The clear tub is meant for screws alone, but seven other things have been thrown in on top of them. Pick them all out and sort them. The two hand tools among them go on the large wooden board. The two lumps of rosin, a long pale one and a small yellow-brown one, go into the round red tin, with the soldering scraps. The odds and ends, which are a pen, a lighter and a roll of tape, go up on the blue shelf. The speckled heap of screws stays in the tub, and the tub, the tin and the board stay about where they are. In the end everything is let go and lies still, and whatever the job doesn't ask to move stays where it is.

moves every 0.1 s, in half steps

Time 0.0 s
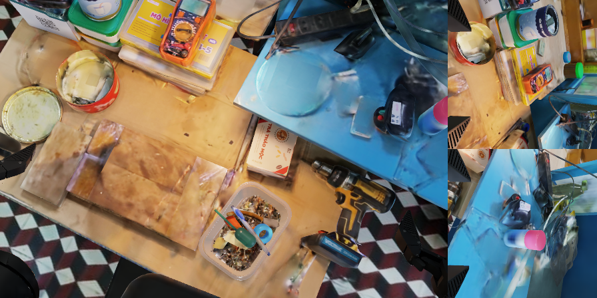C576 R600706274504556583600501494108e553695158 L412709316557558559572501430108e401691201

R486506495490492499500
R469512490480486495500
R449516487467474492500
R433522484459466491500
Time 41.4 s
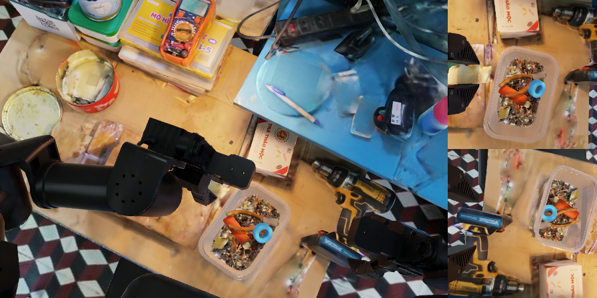C576 R572734258477597508535500594062e605668169 L500735288520598492460501408028e413687278

L490490531e489478521
L495494516e493482516
L500498504
hold
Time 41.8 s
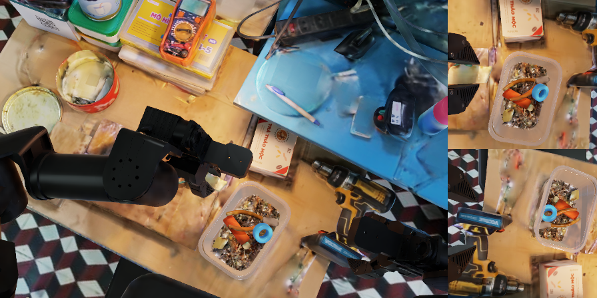C576 R572734258477597508535500594062e605668169 L499734291520598492461500408028e411685280

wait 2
L479502521
L461504541504500500490
L428508571508496497490
L411510584508498495490e409458482
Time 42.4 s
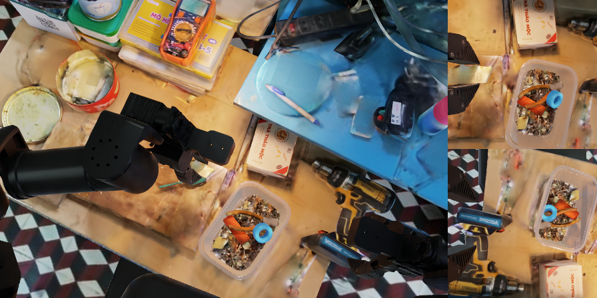C576 R572734258477597508535500594062e605668169 L490736300521598494460503408028e403682277

L396510599508496497490e407448480
L396508603510496499490
L396512601510496497490
L394514599508494497490
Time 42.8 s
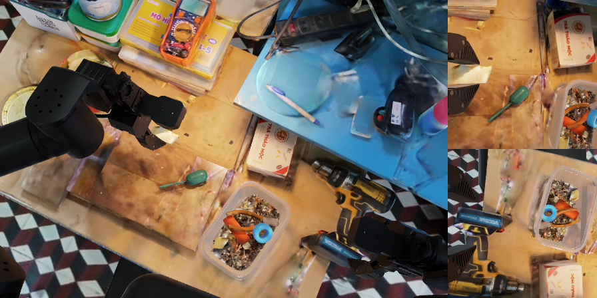C576 R572734258477597508535500594062e605668169 L470738320524597501461510408028e387672273

L392514601508494499490
L392512601508496499490
L392512599508496497490
L392514599510494497490e488488495
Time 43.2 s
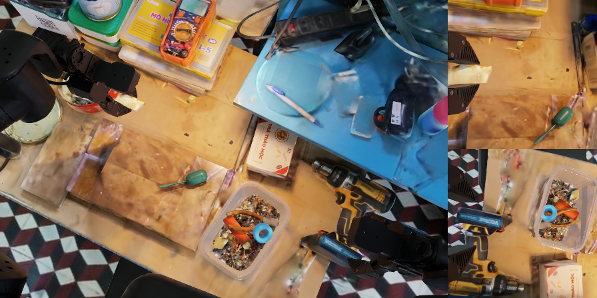C576 R572734258477597508535500594062e605668169 L450740340526596507463516408028e381666272

L392514599508494497490e502500502
L394514597508496497490
L400510597508496497490
L406508594508496497490
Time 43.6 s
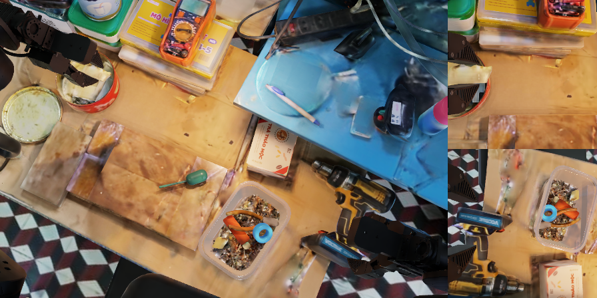C576 R572734258477597508535500594062e605668169 L430743358528595513464522409028e383666275

L432508566506496498490
L453504545
L479502521
L495500508
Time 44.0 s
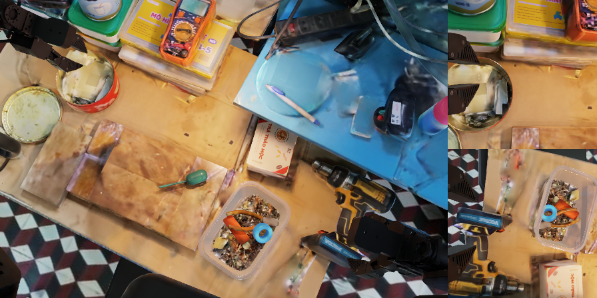C576 R572734258477597508535500594062e605668169 L422744366528595515466524409028e388666279

hold
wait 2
R474506504502504502500 L494528504
R450512507502508502500 L493556510
R406520510502514506500 L493580508
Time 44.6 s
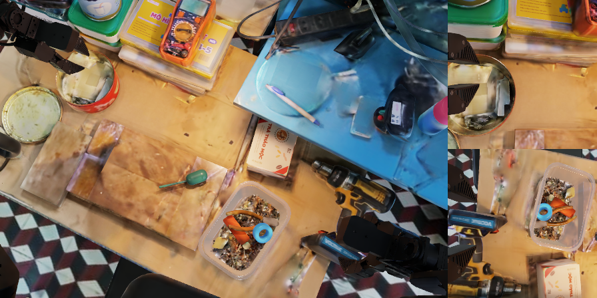C576 R566736259478597510540499592062e602672172 L422751367528595515466525409028e392668282

R381524518505518508500 L493586508
R367524517503516510500 L494586502
R373522516503516510500 L496582500
R407514514503510508500 L496560502
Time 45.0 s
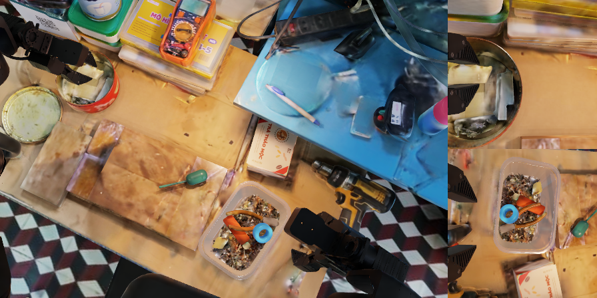C576 R544741262475596515552500586062e594684181 L421768368528595515465525410028e406670290

R436510508502506506500 L498540498502494502490
R474504508 L494518500
R488502501e482514499 L496508496
Re488508497 L498504498
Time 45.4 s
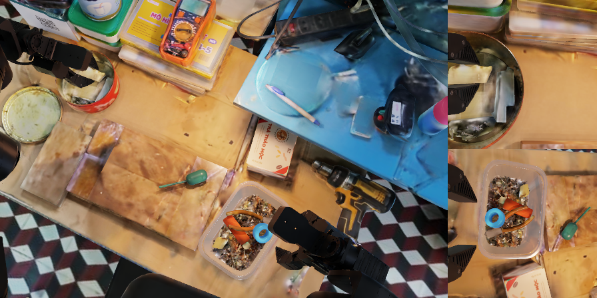C576 R539741263474595517554499584062e590688184 L421771368527595517467526409028e411669293

R498504498 L498504498
hold
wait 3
R482512501506504494500 L500500500500500500514
R464524498511508487500 L500500500500500500511
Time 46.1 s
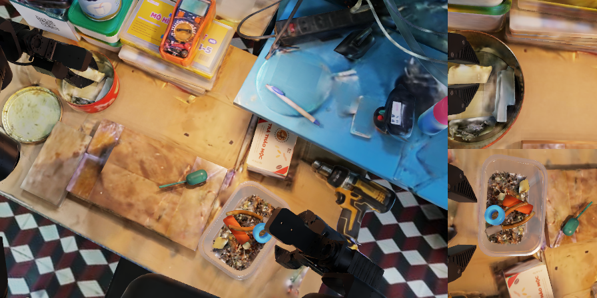C576 R538743263478595521556494582062e587690184 L421772368527595517467526409032e410670292

R441538492513508485500 L500476498500500500509
R439546494515508483500e417546487 L498462498
R455532491505504492500e432532476 L498462500
R471542492 L507448486
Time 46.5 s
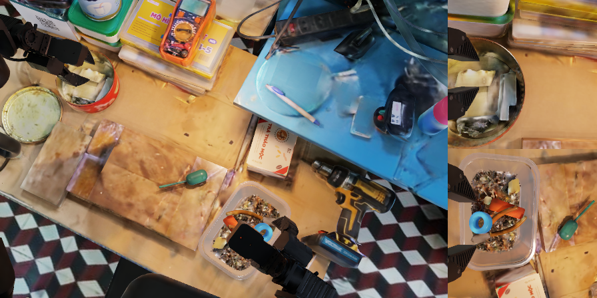C576 R529750263487595529559483579062e575696182 L420765367527595517468525409037e399671285

R491550513500502498500 L511424487500504502500
R493558514 L509414481493506514500
R491560513e445510459 L516420469486508525500
R497548512e452508463 L526430466484510529500
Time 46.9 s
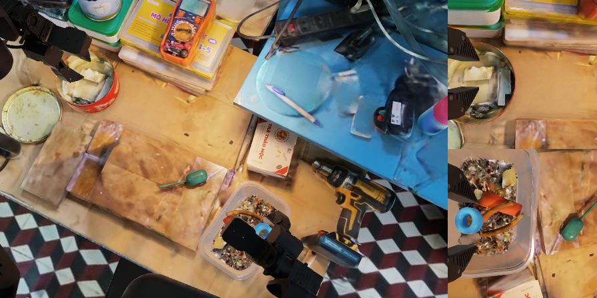C576 R527761267488595530559482579062e567699177 L422750362515599508463513408037e391669280

R498540502 L522438467484510531500
R500530506 L521454479489508523500
R498528506 L515468491493506512500
R498516504 L508486495496504506500
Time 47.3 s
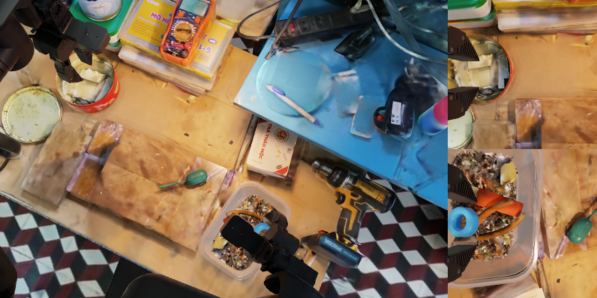C576 R526767268488595529559483579062e563699175 L424742358501600500458500409037e392667283

R500506500 L504494502
hold
hold
hold
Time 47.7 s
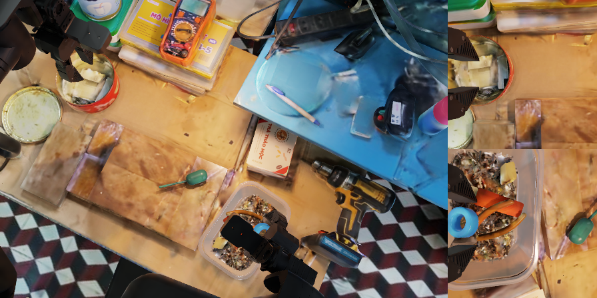C576 R526767268488595529559483579062e562699175 L425742358500600500457500410037e392667283

R500500500500500500460
R500500500500500500460
R500500500500500500460
R500500500500500500460
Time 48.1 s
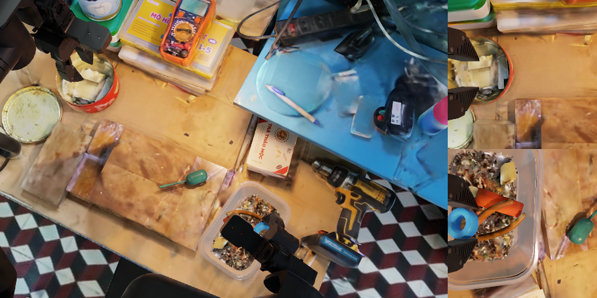C576 R526767268488595529559483579044e562699175 L425742358500600500457500410037e392667283

R500500500500500500460
R500500500500500500460
R502484496
R503468492
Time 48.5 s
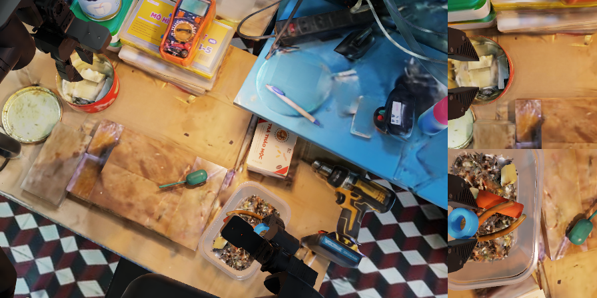C576 R526765267488595529559484579044e563699175 L425742358500600500457500410037e392667283

R504440496
R502420500
R501404508504496500490e506502524
R501400510504494502490e493506520
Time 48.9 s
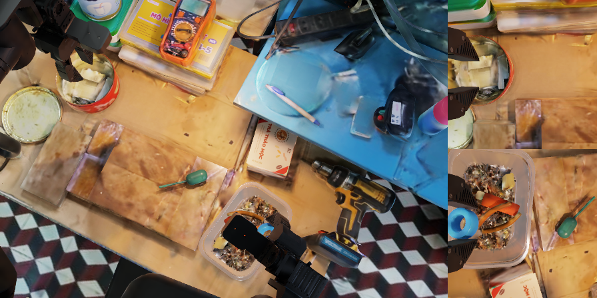C576 R527750266488595528558483580044e567699181 L425742358500600500457500410037e392667283

R506410534496480504490
R514414561494462502490
R534414592496454500490
R534420596496450500490e615430639
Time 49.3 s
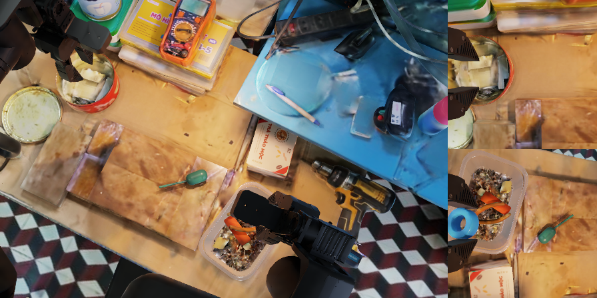C576 R528735275477596516534493594044e579694199 L425742358500600500457500410037e392667283

R541420602498448498490
R538426598496450498490
R536432590494454500490e546428595
R533434584494458500490e540420594
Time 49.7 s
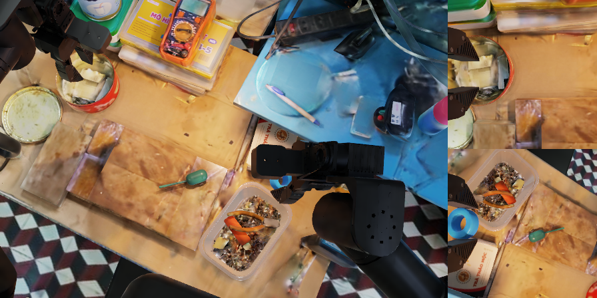C576 R532722291472596500498499600044e590682218 L425742358500600500457500410037e392667283

R528450566498472498490
R521468547500482498490
R505488518498490500490
R503494508e511482509
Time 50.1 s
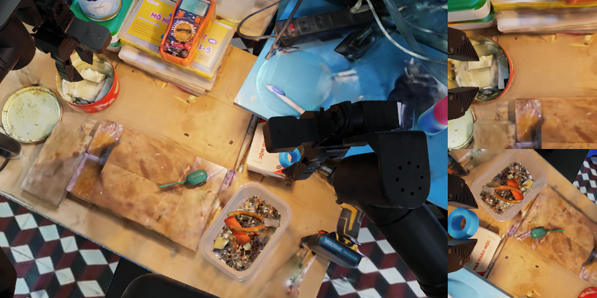C576 R535717298472596495486501599044e593675226 L425742358500600500457500410037e392667283

Re510486503
R504498502
R502498500
hold
R518498527503494490490 L519500479
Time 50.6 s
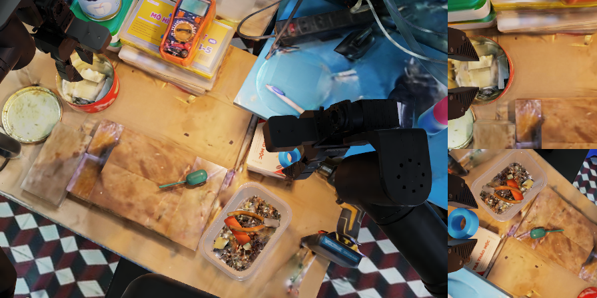C576 R536717299474596495485501599044e594672228 L425742357500600500458500409037e391667282

R531496552507488482490 L537500456498502498500
R554492591510480471490 L567504420496506496500
R567492614512476463490e491418581 L582504401498506496500
R576488627511474459490e483406585 L595504388496508494500
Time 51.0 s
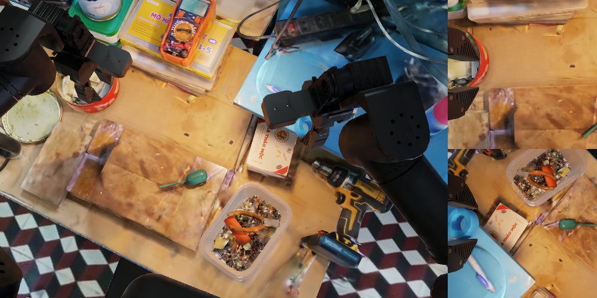C576 R546717317494600499470499595044e591663239 L438742342502600499456500410037e388669277

R580484629513472457490 L595502386496508494500
R558512596510482469490 L595502388498508494500
R538540560505490482490 L597504384496510494500
R518550523501494490490e487486515 L597504382494510496500e514522495
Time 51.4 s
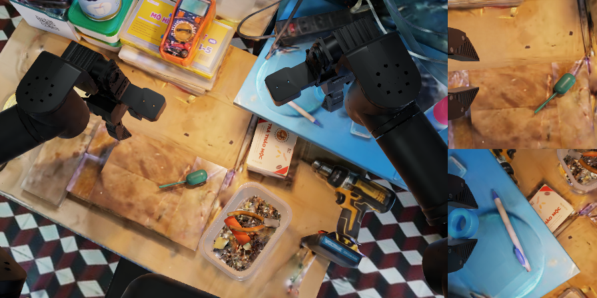C576 R556722334511599506458499591044e586655249 L457742321505600497452500412037e388674273

R508542505e498488506 L597502384496508494500e524524500
R506520500 L599500385496508494500
R508506499 L599500383496508494500
R504498502500502500514 L599500383496508494505
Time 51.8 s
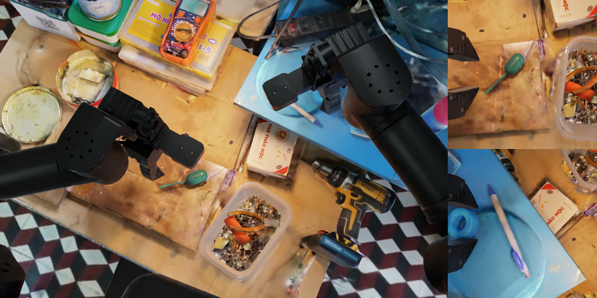C576 R556726334513599506458500591044e585653250 L476742299508600496449500414038e395681273

R504498502500502500514 L597500386496508494505e561534516
R502478502500502500512e508474505 L593502390496508494505e568526524
R502458502500500500506e512464505 L586500396496510496500
R506440506498500506500 L563500420496508498500
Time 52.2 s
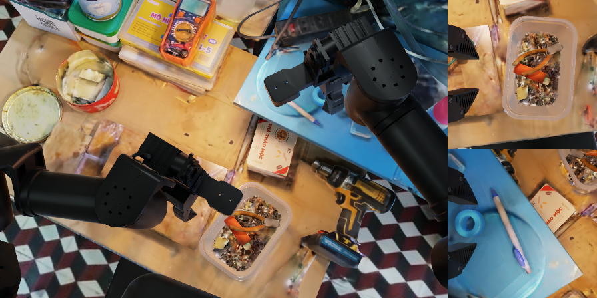C576 R556721334511599505458500591056e586650251 L493742279511599493445500416043e408687276

R504438502493500516500 L541502447498506498500
R506452504493502516500 L519502479e520490523
R508468505495502514500 L505502490e508480530
R504486502496500506500e504478504 L500498504
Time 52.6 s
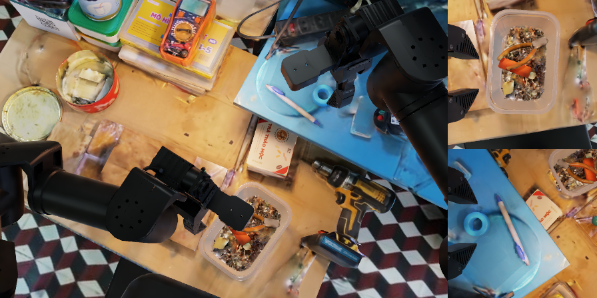C576 R556714334501600500458500591057e587646251 L497742275512599492444500417043e413686278

R502492504e504480504
R506496504
R504498502
hold
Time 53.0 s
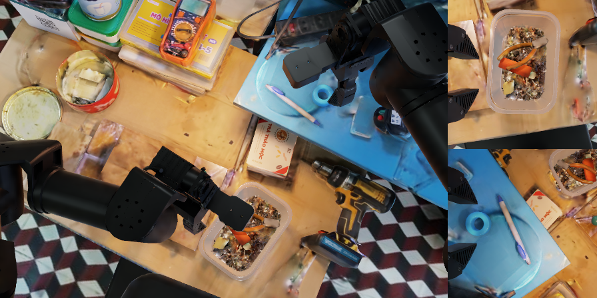C576 R557713334501600500458500591057e588644252 L497742275511599492444500417043e414686279

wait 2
L513510481494496506500
L526522462491492511500
L535536450489492515500
L533546448489492517500e583504517
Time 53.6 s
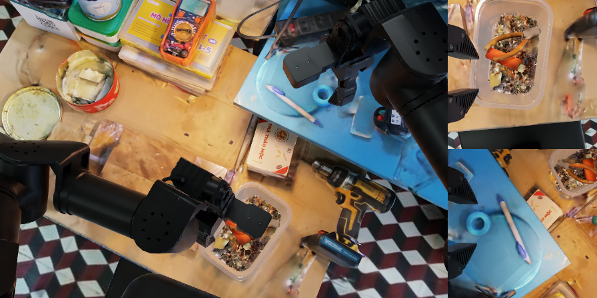C576 R557713334501600500458500591057e588644252 L502747267504599486449490415043e423689280

L522554465495496510500
L507562484
L497568482
L499566482e494526464
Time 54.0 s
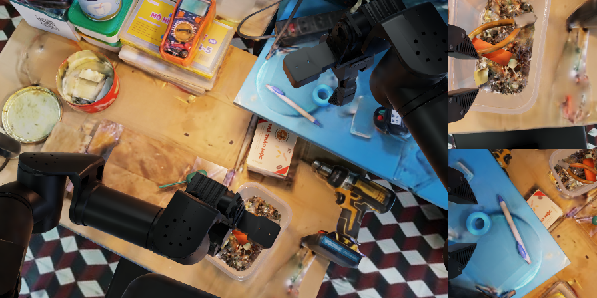C576 R557713334501600500458500591057e588644252 L504759263502599485450488414043e427692276

L499554486e498518474
L499542492
L499534492
L497532490
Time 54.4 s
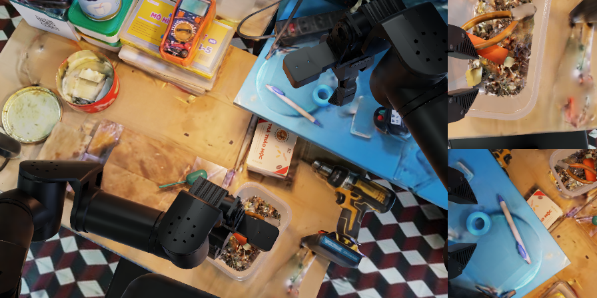C576 R557713334501600500458500591057e588644252 L504764262502599485450488414043e427694273

L500500500500500500500
L500500500
L498488504
L498490502
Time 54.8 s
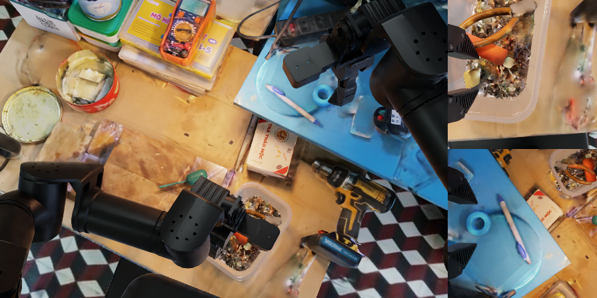C576 R557713334501600500458500591057e588644252 L505765263502599485450488414043e427694273

L500494502
hold
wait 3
L500476502
L498450506
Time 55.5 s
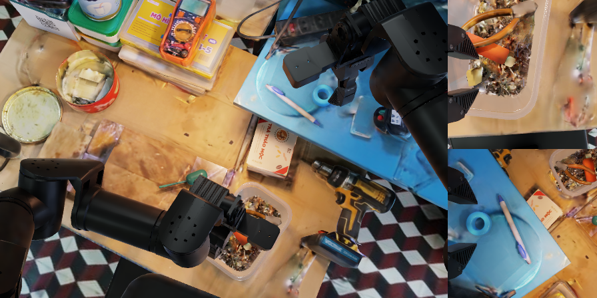C576 R557713334501600500458500591057e588644251 L504762263502599485450488414043e428693275

R492506474500506500500 L503430514
R487510451500512502500 L503426516
R481520415500516502500e557504450 L486424529504504498500
R475522393500522500500e560504442 L469424540506504498500
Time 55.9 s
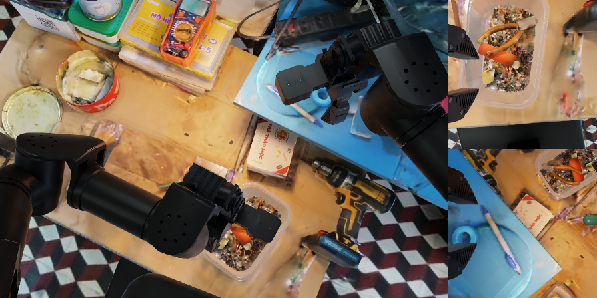C576 R553715323500600500469499595057e595646245 L502747266502599485449488415043e426685284

R472524378500522498500 L434446560506504498500e427438543
R466526378500522500500 L411466574506508498500e389442521
R468538376498522500500 L397472585508506499500
R466546380498520500500 L399474581508506499500
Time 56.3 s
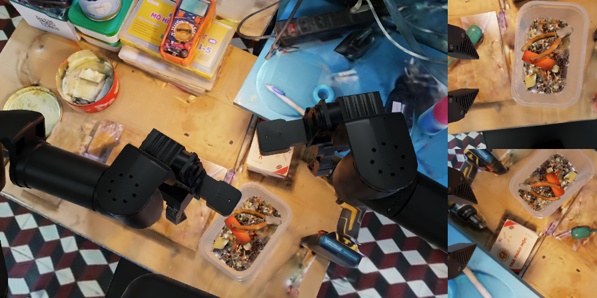C576 R547720300501600501486499599057e602650235 L484740281501599490445492417043e406673287

R469562386498520502491 L397480579508506499500
R471574392498520502491e504538472 L397480581508506497500
R476584401496518500484e496544474 L395478581508506499500
R476584409496514500488 L393478581508506499500
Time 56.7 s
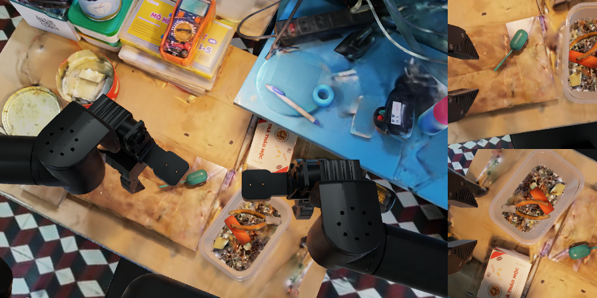C576 R543734281501600501500499600045e603657230 L462736296502600494440496420043e384660280

R480566431498510500489 L393480583508506499500
R485548447496506500494 L391480585508506501500
R492522476 L397480581506504502500
R497510490 L401482579506504500500
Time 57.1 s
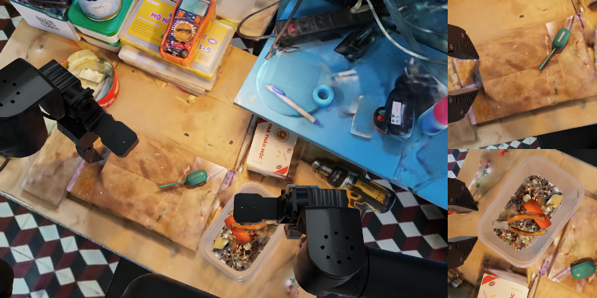C576 R540742273501600500504500600037e601663227 L442733311501600498436499423043e373645272

L428486561506502500500
L451490541504500502500
Re499510490 L481496517
Re499510490 L493496510
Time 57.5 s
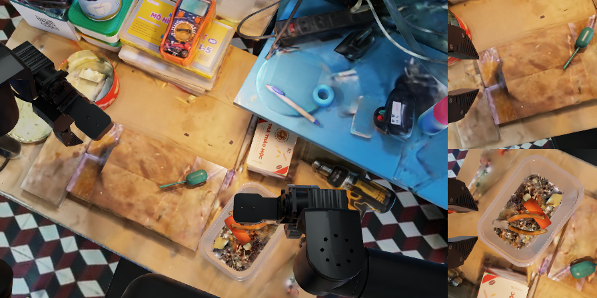C576 R540741273501600500504500600037e601664227 L433731318501600500435500424043e370640270

R500504498 L502498504
L502498504
hold
hold
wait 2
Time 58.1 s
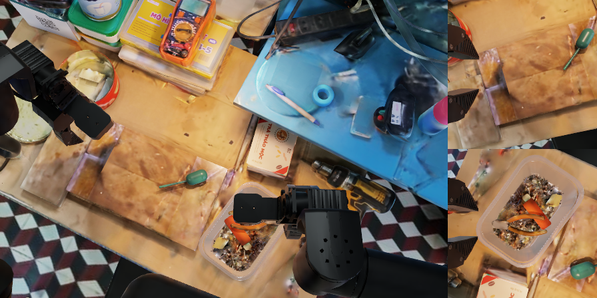C576 R540742273500600500504500600037e601665226 L433731318501600500435501424043e370640270

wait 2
R478508495500492506494
R453516493501486510494
R437526486499480512488
R425530485499476514491
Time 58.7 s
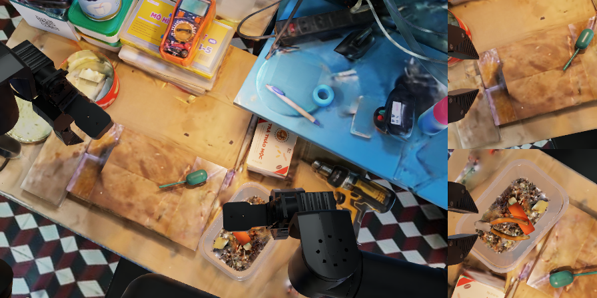C576 R531745272494600500492499600028e599668225 L433731318501600500435501424043e370640270

R441542486499482510491
R459554491498488506495
R477562491498494502500
R488566493
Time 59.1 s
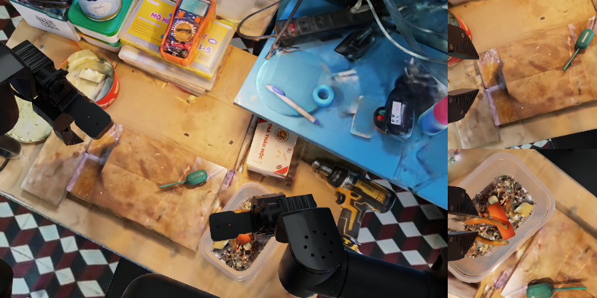C576 R523756271490599500485499599022e595673224 L433731318501600500435501424043e370640270

R492562493
R493558492
R493542492
R496530494
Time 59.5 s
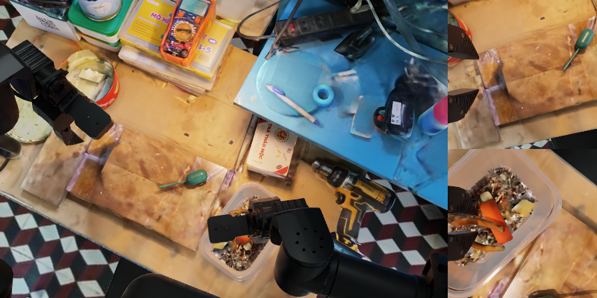C576 R523765270490599499485499599022e593677223 L433731318501600500435501424043e370640270

R494524496
R496524496e491514489
R496516496
R498506498
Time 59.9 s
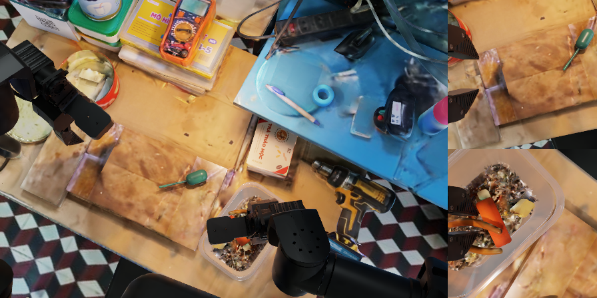C576 R522769270490600499485500599022e591679221 L433731318501600500435501424043e370640270

hold
hold
hold
R498500500500500502478
R498500500500500502478
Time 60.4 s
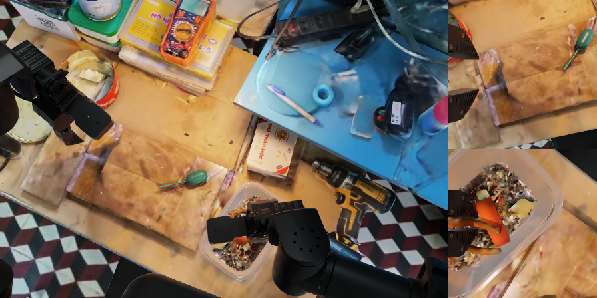C576 R522769270489599499485500599015e591679221 L433731318501600500435501424043e370640270

R500500500500500500485
R500500500500500500487
R502500502500500500487
R502500502500500500487
R500488500
R500476500
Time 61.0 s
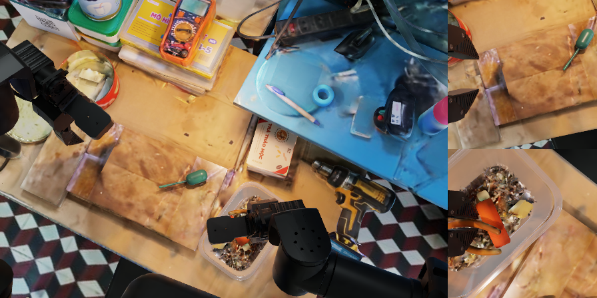C576 R522768269489599498485500599014e592679221 L433731318501600500435501424043e370640270

R500454502
R502438504
R498426506
R496424506
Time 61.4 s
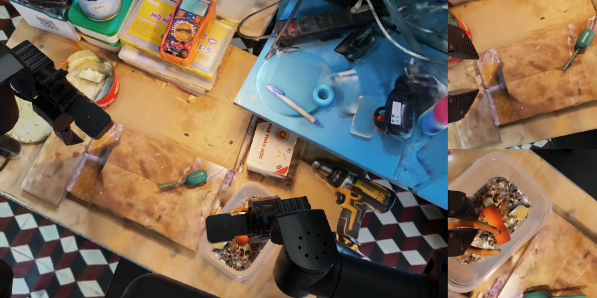C576 R521756269489599497485501599014e593675224 L433731318501600500435501424043e370640270

R473432512504492500490
R453440515502486500490
R427458519502480500490
R417474523502478500490
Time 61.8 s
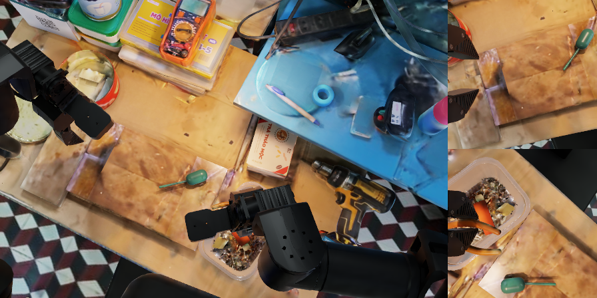C576 R511746272490599497475500597014e589672233 L433731318501600500435501424043e370640270

R429488519502480500490
R445490516502484500490
R472494508500492500490
R490496503
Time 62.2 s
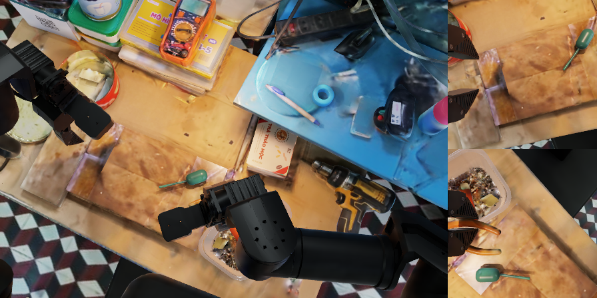C576 R502744274490599496466500594014e581672240 L433731318501600500435501424043e370640270

hold
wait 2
R474504506502500498490
R446508507502498496490
R410522506502494496490
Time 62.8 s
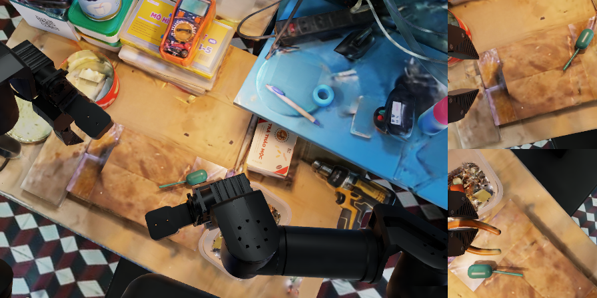C576 R495746275491600497466500594014e575673243 L433731318501600500435501424043e370640270

R394532511502494494490
R414556508502496496490
R442574504
R476582498
